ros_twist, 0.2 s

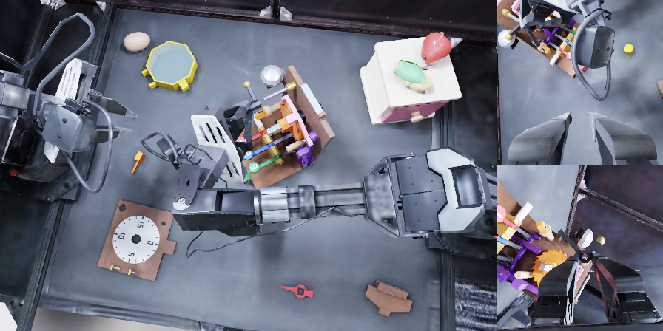R 95 23 189, 89 -23 -39, 44 29 85, 16. L 36 216 216, 15 -62 -77, -89 26 -37, 17. Camera -128 -18 718, 23 4 -97, 13 -99 -1

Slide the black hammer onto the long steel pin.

right_twist: {linear: {x: 0.002, y: -0.002, z: -0.001}, angular: {x: 0.00, y: 0.00, z: 0.00}}
right_gripper: {position: 0.000}
left_twist: {linear: {x: 0.000, y: 0.000, z: 0.000}, angular: {x: 0.00, y: 0.00, z: 0.00}}
left_gripper: {position: 0.018}
